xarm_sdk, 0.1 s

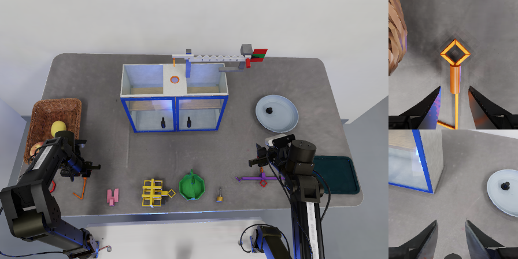R 293 -291 251, 73 19 -66, 25 -97 0, 30. L 264 362 32, -8 0 -100, -4 -100 0, 30. Camera 7 -18 1002, 42 -6 -91, -3 -100 5
right.set_servo_cartesian([293.1, -291.4, 250.9, -179.9, -49.0, 14.6])
right.set_gripper_position(302)
left.set_servo_cartesian([263.7, 362.0, 31.5, 179.8, 4.4, -2.1])
left.set_gripper_position(297)

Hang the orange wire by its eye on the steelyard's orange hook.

right.set_servo_cartesian([293.2, -291.5, 250.8, -179.9, -49.0, 14.6])
right.set_gripper_position(314)
left.set_servo_cartesian([264.9, 362.0, 25.2, 179.4, 3.8, -2.5])
left.set_gripper_position(284)
